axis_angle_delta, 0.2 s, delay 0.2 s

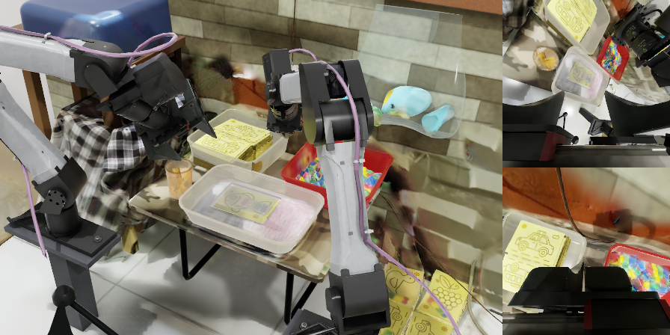R 459 32 83, 74 22 -64, 27 -96 -1, 0. L 174 104 180, 76 -12 -63, 38 -70 60, 86. Camera -569 -419 721, 74 39 -55, 48 -88 1

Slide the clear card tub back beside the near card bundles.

right position: 0.2 1.9 -1.7; rotation: -0.71 0.65 0.28 2.0
left position: 0.0 0.0 0.0; rotation: -0.10 -0.65 0.75 0.1; gripper: 8.7
